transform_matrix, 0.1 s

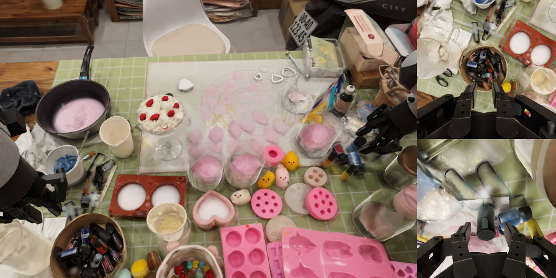R 575 -451 63, 8 40 -91, -98 22 1, 48. L 363 256 262, 0 0 -100, 36 -93 0, 24. Camera 186 0 721, 54 -4 -84, -7 -100 0
right matrix: -0.199 -0.977 0.083 0.575 -0.891 0.215 0.401 -0.451 -0.409 0.006 -0.912 0.063; gripper: 0.048
left matrix: 0.933 0.360 0.002 0.363 0.360 -0.933 0.004 0.256 0.003 -0.003 -1.000 0.262; gripper: 0.024

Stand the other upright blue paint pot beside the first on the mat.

right matrix: -0.199 -0.976 0.084 0.577 -0.890 0.216 0.400 -0.449 -0.409 0.005 -0.912 0.060
left matrix: 0.933 0.360 0.002 0.363 0.360 -0.933 0.003 0.256 0.003 -0.002 -1.000 0.262
